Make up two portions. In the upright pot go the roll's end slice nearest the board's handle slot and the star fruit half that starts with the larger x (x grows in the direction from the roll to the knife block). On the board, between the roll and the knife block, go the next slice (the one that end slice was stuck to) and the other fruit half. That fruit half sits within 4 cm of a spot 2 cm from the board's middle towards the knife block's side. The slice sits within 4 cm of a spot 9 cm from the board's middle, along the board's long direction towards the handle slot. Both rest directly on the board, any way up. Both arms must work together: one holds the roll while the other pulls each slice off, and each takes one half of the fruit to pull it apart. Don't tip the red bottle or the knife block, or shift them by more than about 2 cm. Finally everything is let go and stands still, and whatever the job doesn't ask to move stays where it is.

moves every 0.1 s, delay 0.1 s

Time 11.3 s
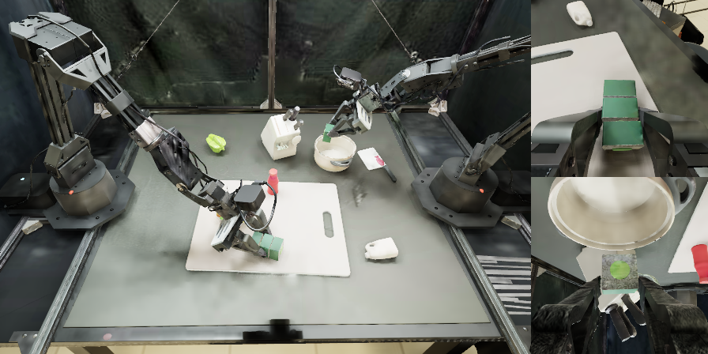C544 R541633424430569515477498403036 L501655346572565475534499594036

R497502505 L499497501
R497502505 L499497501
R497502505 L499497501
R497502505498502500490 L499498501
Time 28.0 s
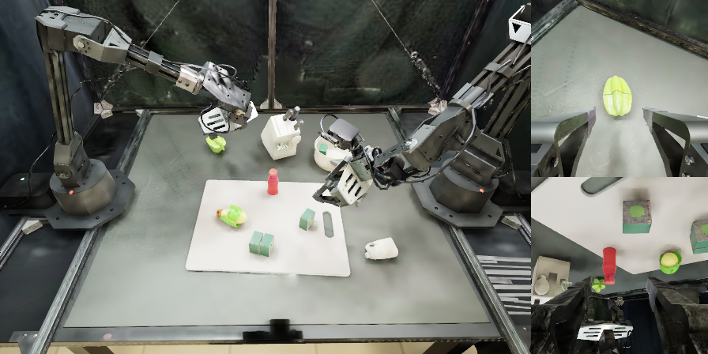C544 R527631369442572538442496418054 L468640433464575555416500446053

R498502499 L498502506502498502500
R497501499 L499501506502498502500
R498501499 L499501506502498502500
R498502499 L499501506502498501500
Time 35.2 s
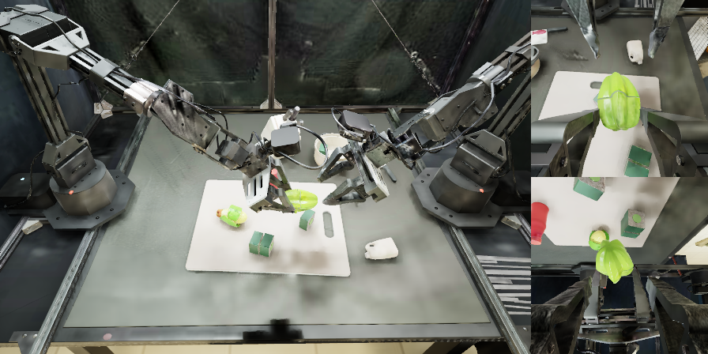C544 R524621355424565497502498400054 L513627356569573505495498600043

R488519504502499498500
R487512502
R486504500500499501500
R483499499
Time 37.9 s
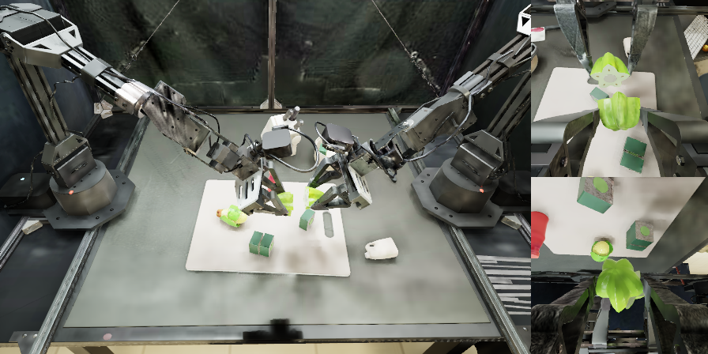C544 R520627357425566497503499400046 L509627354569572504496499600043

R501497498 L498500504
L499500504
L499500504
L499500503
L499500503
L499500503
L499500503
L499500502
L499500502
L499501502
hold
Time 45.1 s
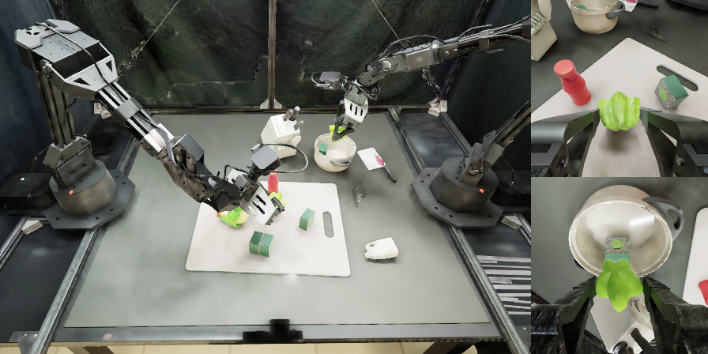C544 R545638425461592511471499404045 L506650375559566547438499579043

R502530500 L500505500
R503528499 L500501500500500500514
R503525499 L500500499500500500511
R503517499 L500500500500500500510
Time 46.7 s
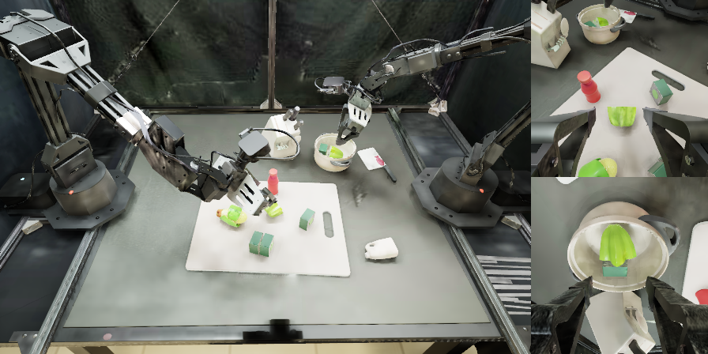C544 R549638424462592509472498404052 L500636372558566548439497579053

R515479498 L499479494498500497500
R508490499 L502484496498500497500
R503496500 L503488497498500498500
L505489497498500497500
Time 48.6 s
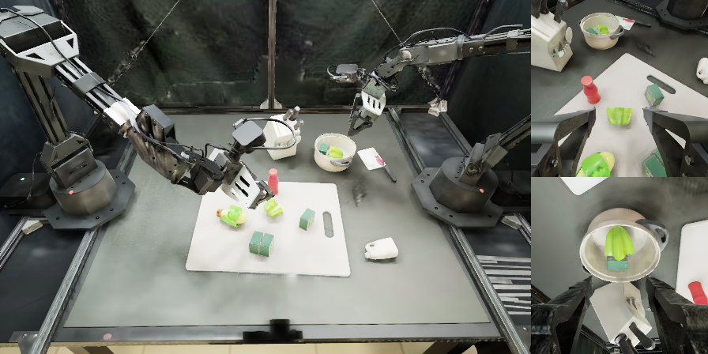C544 R554631423462592510471498404052 L499630370559565547438499579053

hold
hold
hold
hold
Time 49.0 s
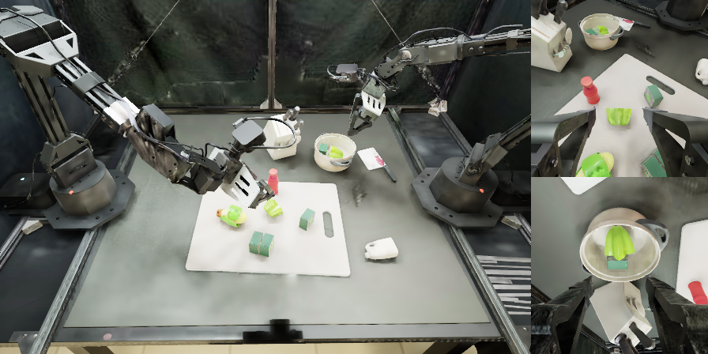C544 R554631423462592510471498404052 L499630370559565547438500579053

hold
hold
hold
hold
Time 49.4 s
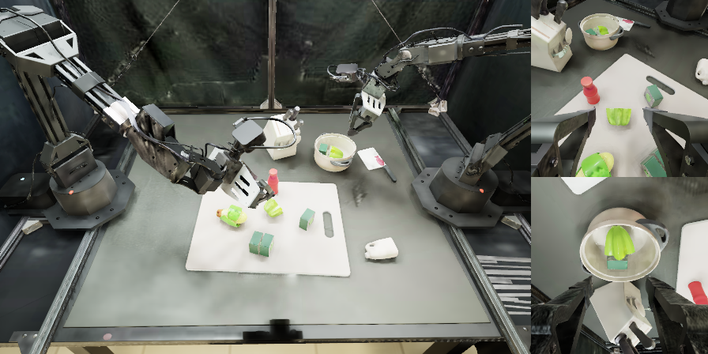C544 R554631423462592510471498404052 L499630370559565547438500579053

hold
hold
hold
hold
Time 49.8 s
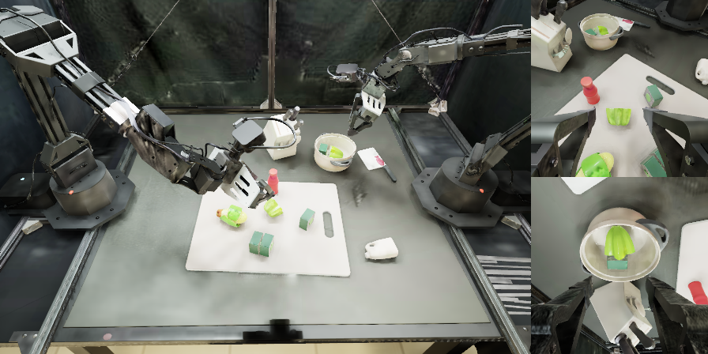C544 R554631423462592510471498404052 L499630370560565547438500579053

done
